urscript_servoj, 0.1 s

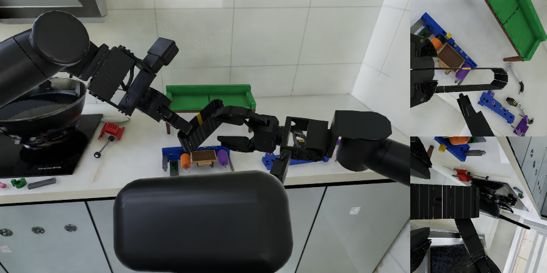R joints -86 -70 80 -113 21 -22 1, 504 -52 206, 44 89 -11, -23 23 94, 71. L joints -121 41 -85 -94 130 67 24, 501 33 216, 45 -49 -75, -75 -67 -2, 2. Camera -67 20 562, 83 -7 -55, -8 -100 0
servoj([-1.4941, -1.2189, 1.3928, -1.9702, 0.3696, -0.3771, 0.0212]) # right
rq_move(35) # right
servoj([-2.1068, 0.7092, -1.4754, -1.6395, 2.2754, 1.1733, 0.4202]) # left
rq_move(248) # left

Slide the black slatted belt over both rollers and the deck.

servoj([-1.4921, -1.1949, 1.3968, -1.9644, 0.3725, -0.3571, 0.0298]) # right
rq_move(255) # left
